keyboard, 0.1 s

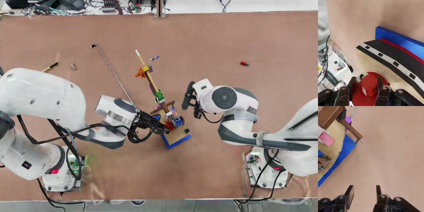R 182 856 319, -3 96 29, 33 -27 91, 40. L 26 899 209, 77 61 -17, -36 64 68, 37. Camera 1042, -1 94 34, 100 1 0

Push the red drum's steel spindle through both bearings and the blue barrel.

R> d7 w9 e4 x1 L> a1 w1 x37
